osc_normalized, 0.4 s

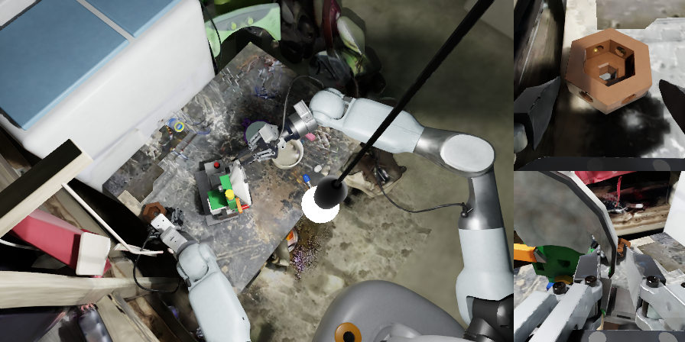R 702 -224 245, 48 84 -26, 87 -50 0, 18. L 876 18 28, 78 -14 -61, -18 -98 -1, 81. Camera 483 17 1099, 17 -28 -94, -85 -53 0

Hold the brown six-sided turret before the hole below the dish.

[0.000, 0.000, 0.000, 0.000, 0.000, 0.000, 0.59, 0.027, -0.004, -0.021, 0.000, 0.000, 0.000, -0.67]
